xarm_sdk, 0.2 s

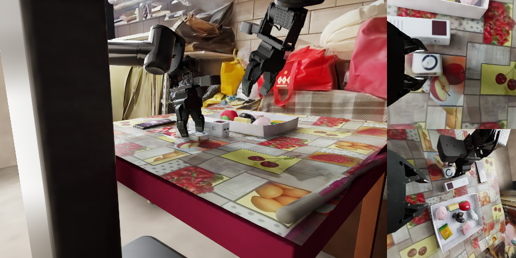R 309 -189 150, 14 40 -91, 94 -34 -1, 57. L 227 -20 17, 0 -21 -98, -100 2 -1, 61. Camera -368 -541 203, 74 64 -21, 66 -75 0
right.set_servo_cartesian([308.9, -189.3, 150.3, -179.6, -25.0, 70.1])
right.set_gripper_position(449)
left.set_servo_cartesian([226.7, -20.1, 16.5, -179.6, -11.9, -91.1])
left.set_gripper_position(483)

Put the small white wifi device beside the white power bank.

right.set_servo_cartesian([308.9, -189.6, 150.1, -179.6, -25.0, 70.1])
right.set_gripper_position(454)
left.set_servo_cartesian([225.9, -19.3, 12.4, -179.8, -11.8, -91.0])
left.set_gripper_position(157)
